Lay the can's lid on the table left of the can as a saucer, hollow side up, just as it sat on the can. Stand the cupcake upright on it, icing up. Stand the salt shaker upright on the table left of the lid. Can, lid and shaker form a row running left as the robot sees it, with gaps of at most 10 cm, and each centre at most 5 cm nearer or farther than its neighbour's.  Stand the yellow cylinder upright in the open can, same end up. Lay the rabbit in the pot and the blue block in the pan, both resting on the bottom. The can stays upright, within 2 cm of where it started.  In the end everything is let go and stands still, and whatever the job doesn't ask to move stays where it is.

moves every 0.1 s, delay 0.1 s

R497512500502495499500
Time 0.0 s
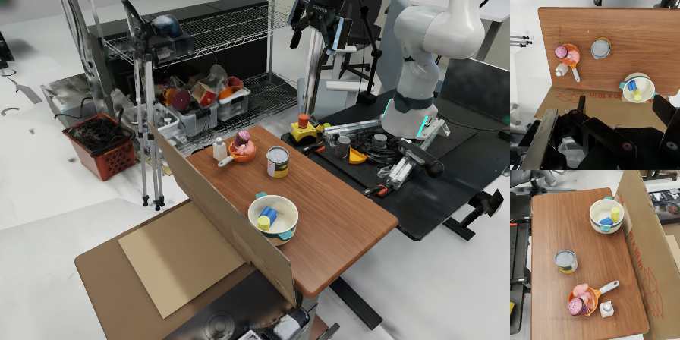C541 R529573431476597496563513423089e645495499

R494523500505491498500
R489542500509480496500
R483556500513472495500
R478567500516462493500
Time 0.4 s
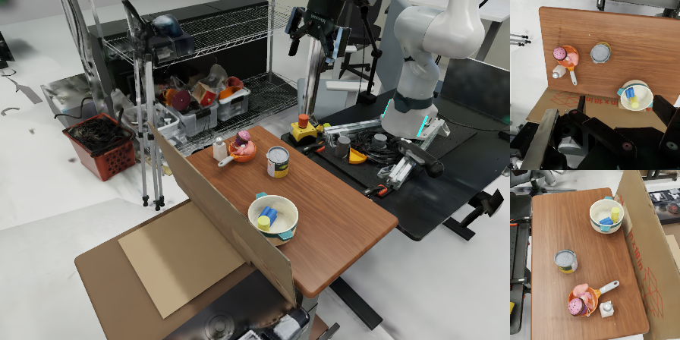C541 R529579431479598499571514431089e641494497

R475574500518455490500
R474576499518451488500
R472575499518449486500
R471575500516450485500
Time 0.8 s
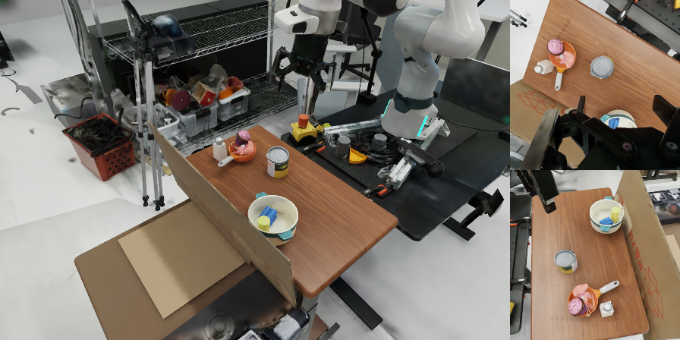C541 R526601433489599509594513469089e627494489

R471577501515452485500
R474575503511464489500
R476573504507475493500
R480561505504485496500
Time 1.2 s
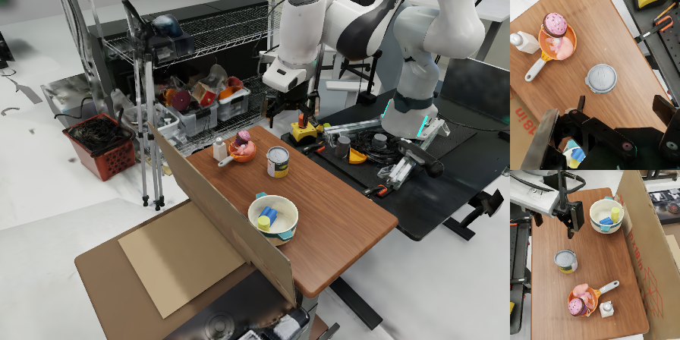C541 R521624434498598519599500512089e610498477

R483549506502491499500
R485528504501495501500
R486512502500497502500
R488501501500497502500
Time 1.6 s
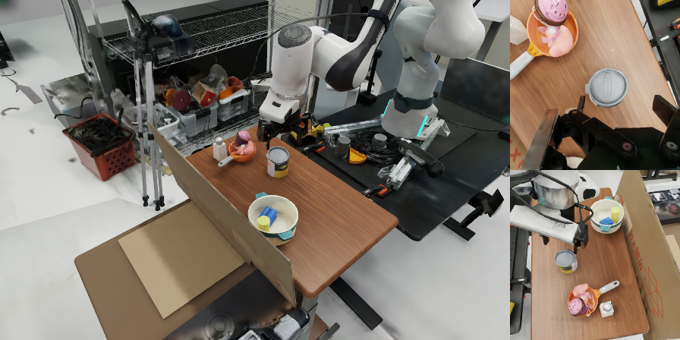C541 R520640436500598522598496520089e601503471

R488496500
R489495501
R490496501
R492497501
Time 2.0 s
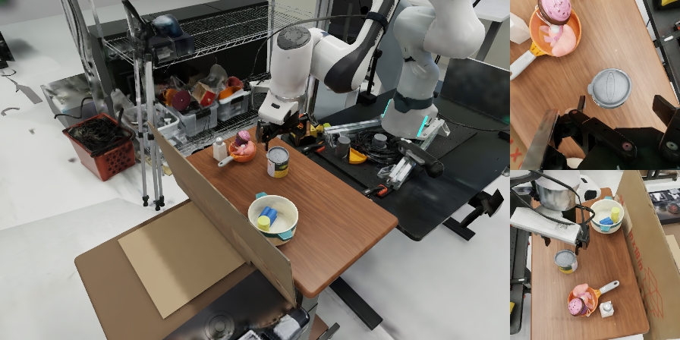C541 R519640436499598522598496521089e600504470

R495499501
R497500501
hold
hold
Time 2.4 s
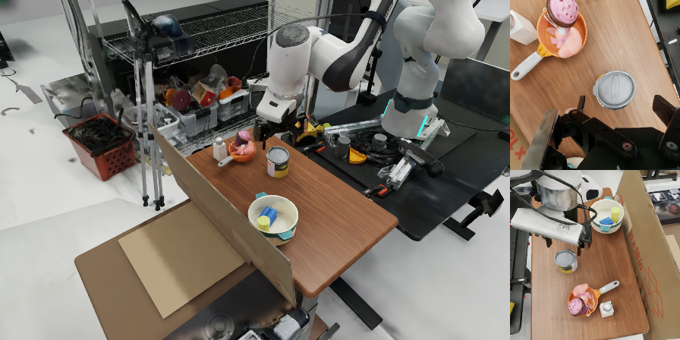C541 R517639436498598522597498522089e600504470

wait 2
R500510501500501500500
R500519503500502501500
R500525505
R501529507
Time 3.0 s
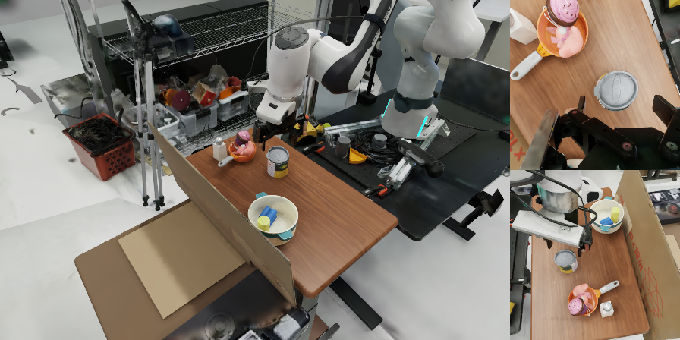C541 R516642436497598521597498523089e599504470

R502526507
R503522506
R503513504500503501500
R504506503500503501500
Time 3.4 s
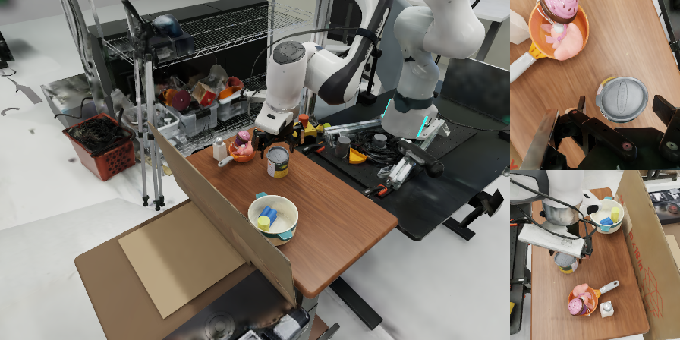C541 R516649438497598521597498523089e595507468

R504502502500503501500
R504499502500503501500
R504499502500503501500
R504499502500503501500
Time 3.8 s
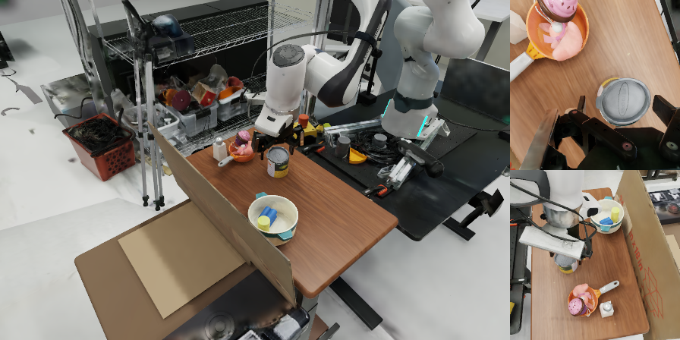C541 R516651438497598522597498523089e594508467

R504499501
R504499501
R503498501
R502498501
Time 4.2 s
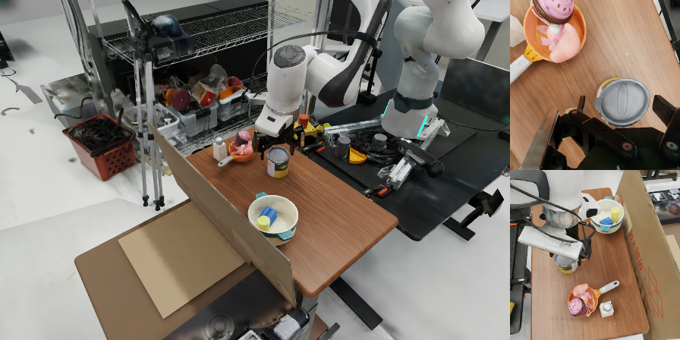C541 R516651438497598522598498521089e594508467

R502497500
R501497500
R501497500
hold
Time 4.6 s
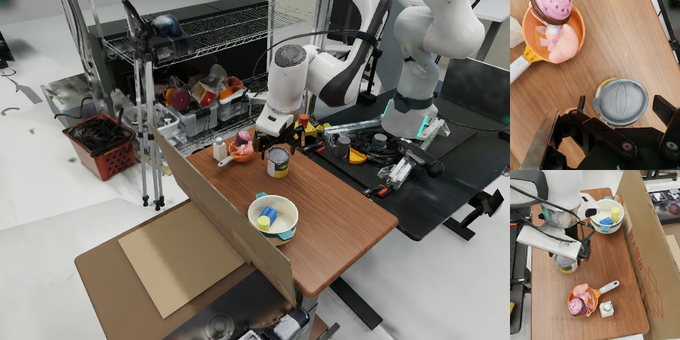C541 R516651438497598522598498520089e595507467

hold
hold
hold
R500501500501500500460
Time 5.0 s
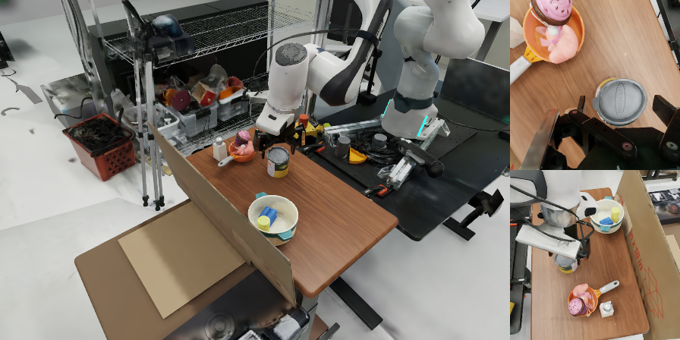C541 R517650438497598521598499520089e595507468

R500500500501500500460
R500501499501500500460
R500501499500500500469
R500501499500500500474
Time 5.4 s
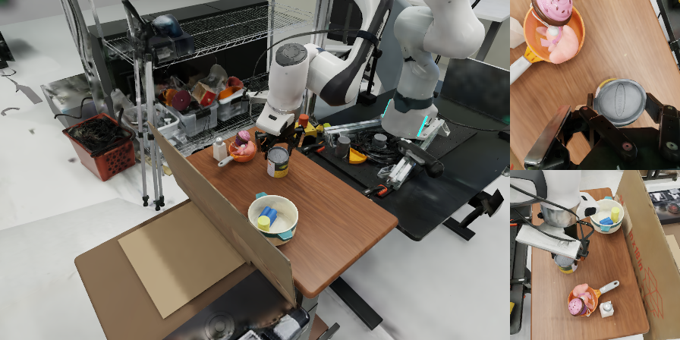C541 R516650438497598522598499521070e595507468

R500501499500500500474
R500501499500500500474
hold
R502492496
R503483494
R510473482497509500490
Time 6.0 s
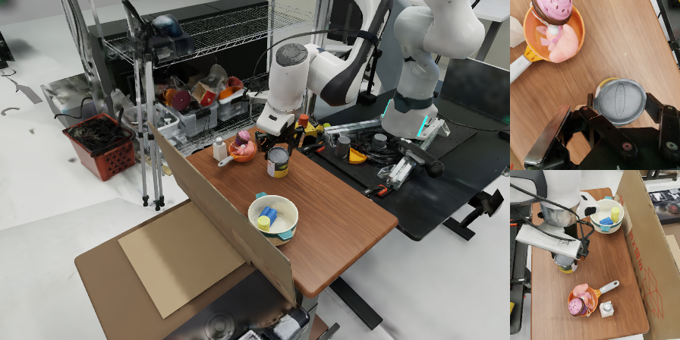C541 R517650438496598522598499521070e596507468

R517464473493519501490
R529469459488532500490
R538476450484541499490
R542504452484542497490
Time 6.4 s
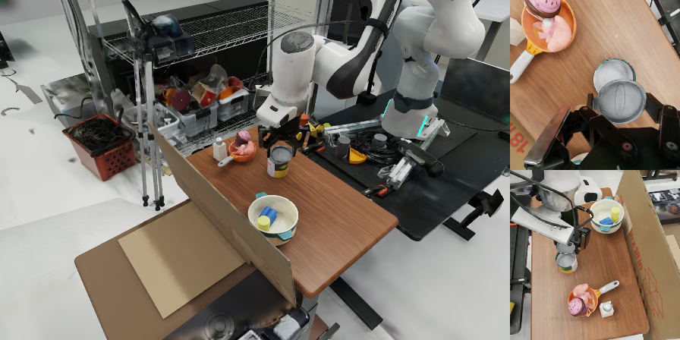C541 R520643429497599514600503501070e600504469

R539528457485540496490
R527546470489528497490
R515556482494517498490
R505552491497508499490
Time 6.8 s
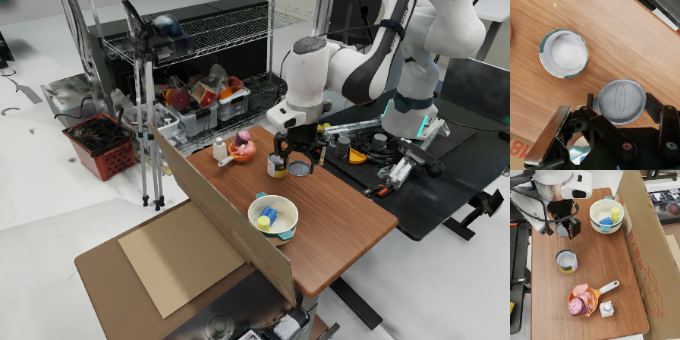C541 R531648417502600501594498466070e601504467

R499545493498504499490
R497534494498503499490
R496526493498502500490
R494516492
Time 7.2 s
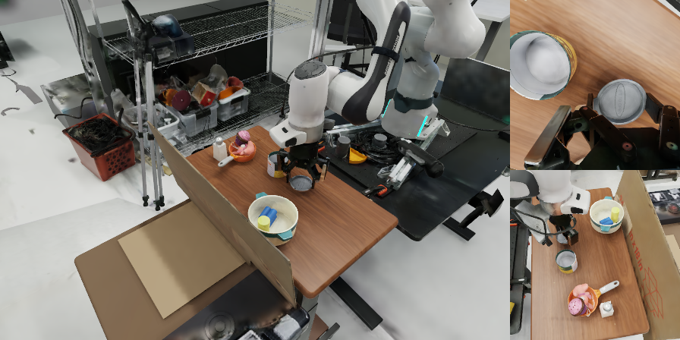C541 R533660417503600501593497463070e595509462

R493509492
R493505492
R494503493
R494503493
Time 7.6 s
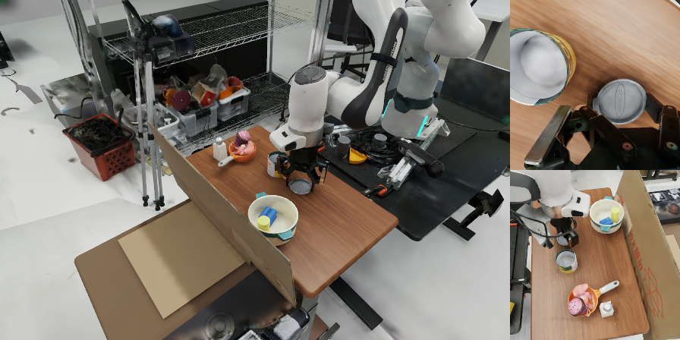C541 R533663417503600500593498462070e594511461

R495504494
R495504494
R496504496
R497503498
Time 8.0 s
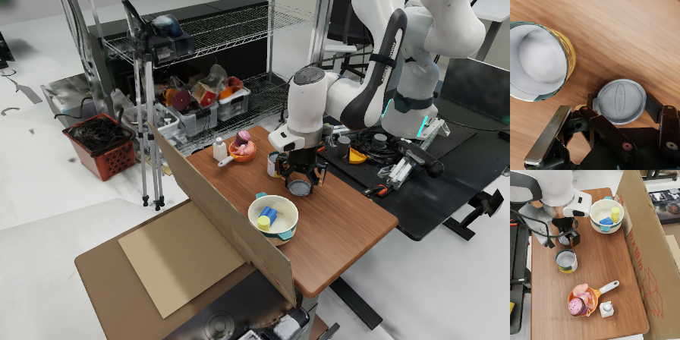C541 R532663415503600499592497461070e593511460

R498501500
hold
R500499502
R501499502
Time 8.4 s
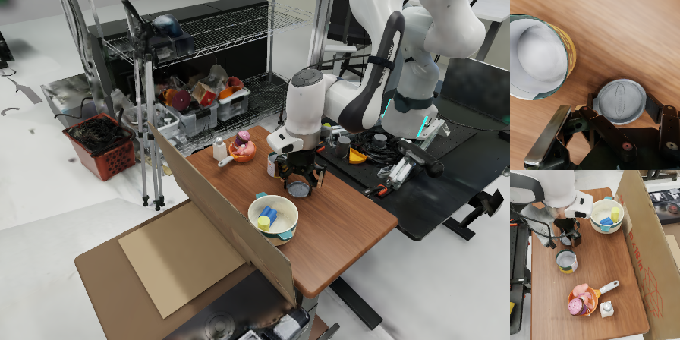C541 R531664415503600499592497461070e592512460

R501499501
R502499501
R502499501
R502499501
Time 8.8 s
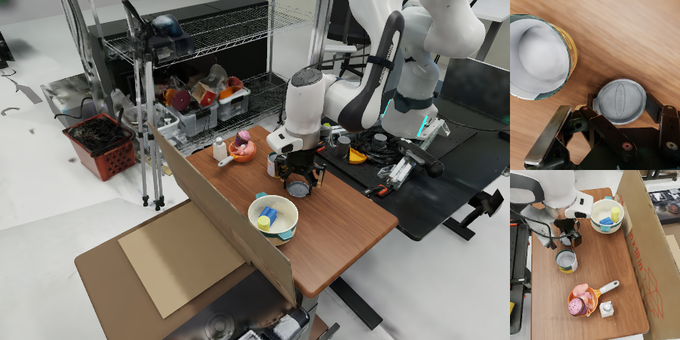C541 R531664415503600499592497461070e592512460

R501499501
R501499501
R501499501500500500514
R501498501500500500512
R501498501500500500512
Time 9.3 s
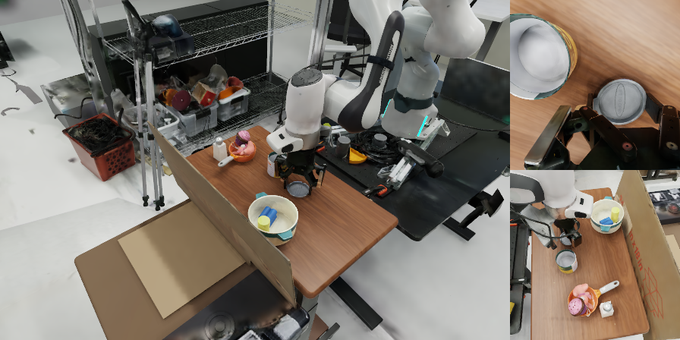C541 R531664415503600499592497462074e592512460

R501498501
R501498501
R501498501
R501498501
R501498501
R501498501
R501499501
hold
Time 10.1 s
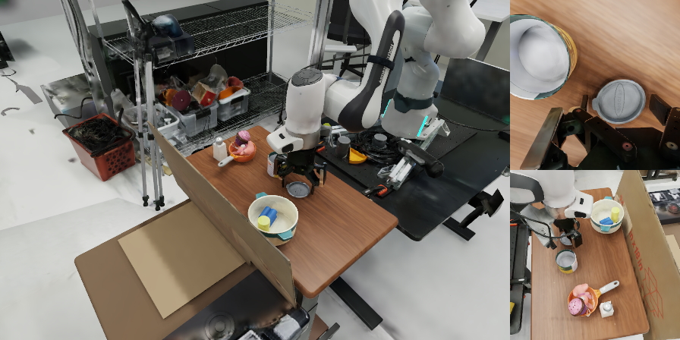C541 R531664415503600499592497462082e593512460

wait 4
R499487500
R499475500
R498455502
R499439506
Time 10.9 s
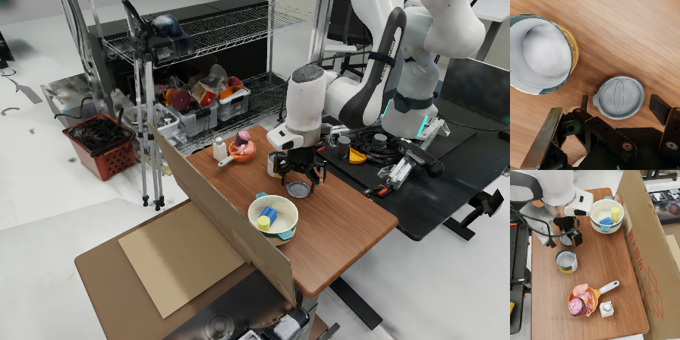C541 R531661414502600498592497462082e594510462

R489434522499512500500
R479435538497523502500
R468456557493536502500
R463477567491544502500
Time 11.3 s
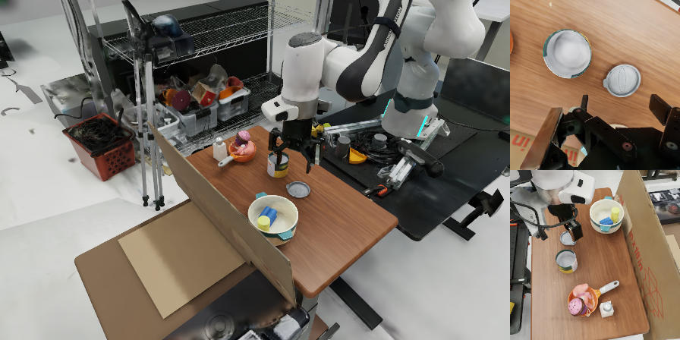C541 R525643419499600494587498451082e602503470

R460493571489550501500
R457502568487553501500
R454505565485554500500
R452505563484554499500
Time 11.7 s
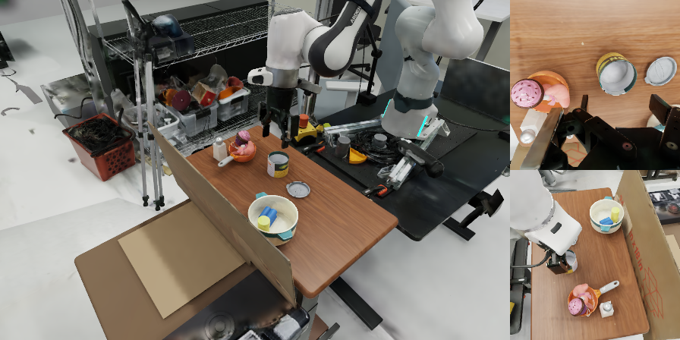C541 R513638440493598483555490417082e604500478

R451505560485549498500
R450507558486544497500
R453507547489534497500
R457508538491526497500
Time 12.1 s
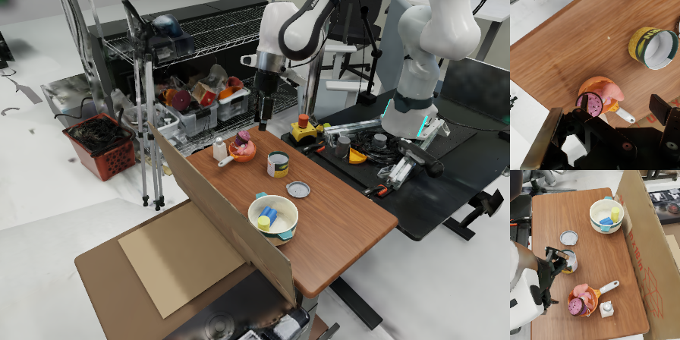C541 R502638460483595473510474404082e600501483

R469508520495515497500
R479508505497508497500
R487507496498504497500
R490506492498502497500
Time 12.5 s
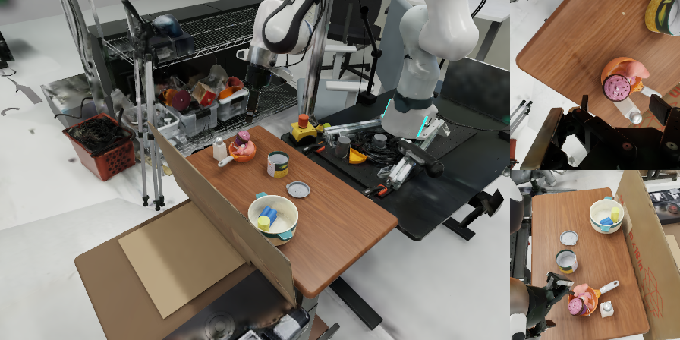C541 R495639469478593471495470405082e596503485

R492505492498502497500
R492505492498502497500
R493505494
R495505496
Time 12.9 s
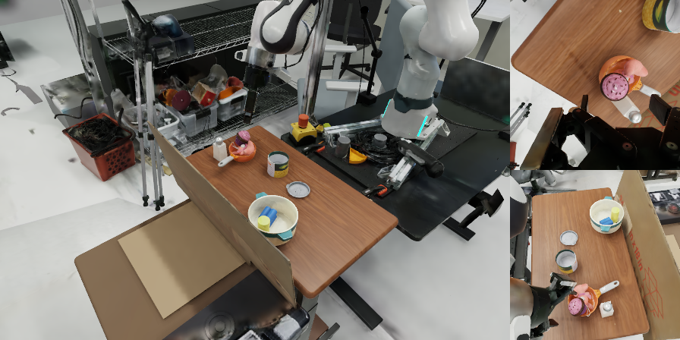C541 R494639468479593470493468405082e595504484

R497503498
hold
hold
R502498501
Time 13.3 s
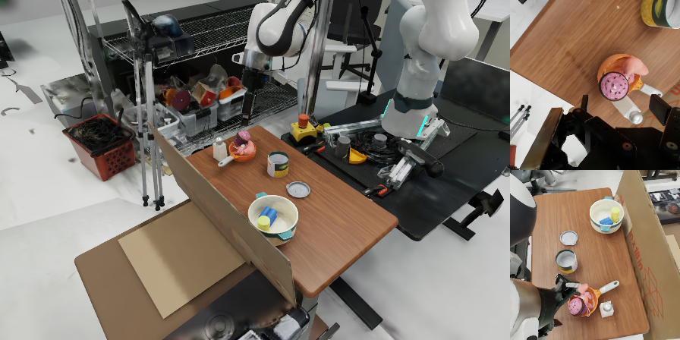C541 R492640467480593470492468406082e593505483

R502498501
R502498501
R502498501
R502498501
R502498501
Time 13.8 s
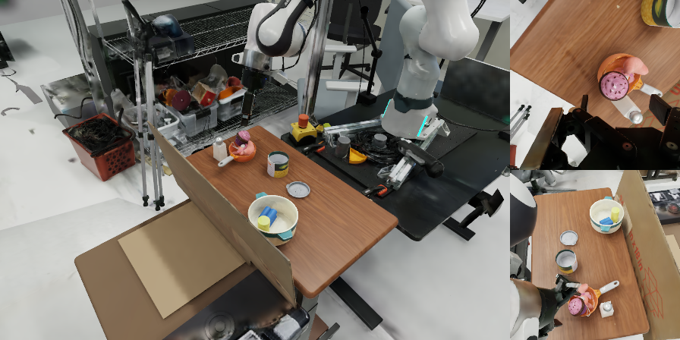C541 R492640467480593470492468406082e593505483

R502499500
R502499500
R502499500
R501507496501497502484
R499516493502495503484
R497522492502495503488
R495527493502496503500
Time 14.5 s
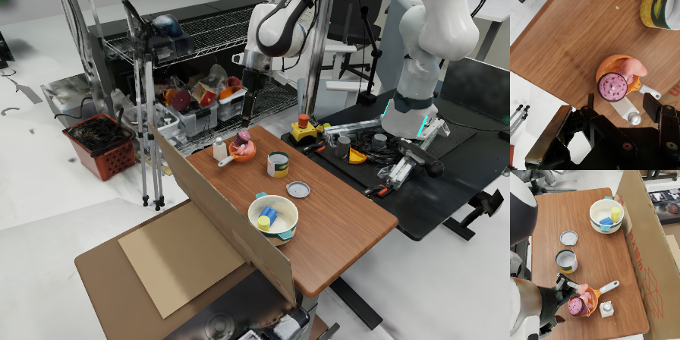C541 R493641466481593469494467406067e593505483

R492528496503498503500
R489528498503499503500
R486526498503499503500
R484526498502499503500
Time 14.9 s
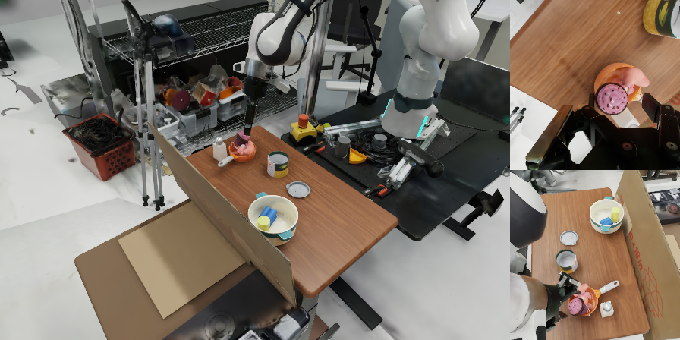C541 R494646464481593469496468405067e590507482

R485521499502500503500
R486516501502500503500
R487511503502500504500
R488508504502500504500
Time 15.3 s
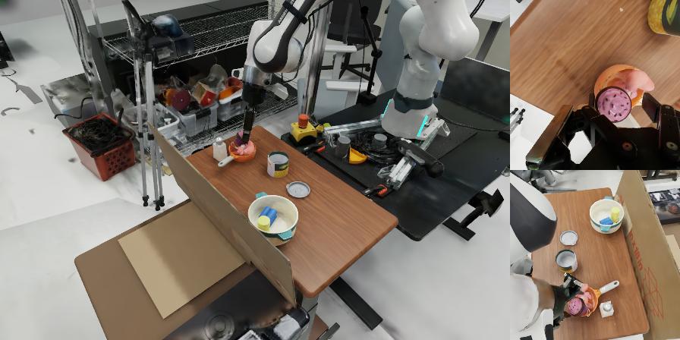C541 R493651462482593469496468405067e586509480

R489507504502499504500
R490507504502499503500
R492508503
R494506503
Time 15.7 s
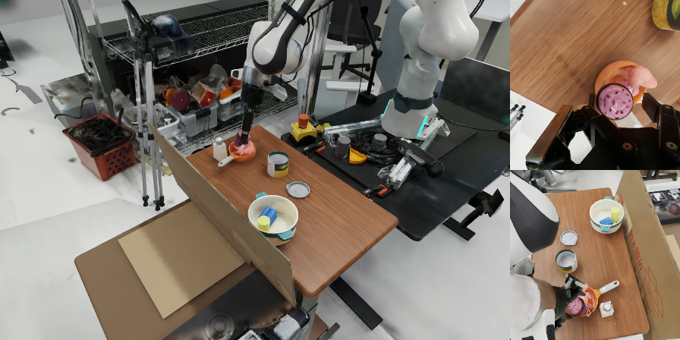C541 R491651463480593470497469405067e585510480

R497504502
hold
hold
R501498499
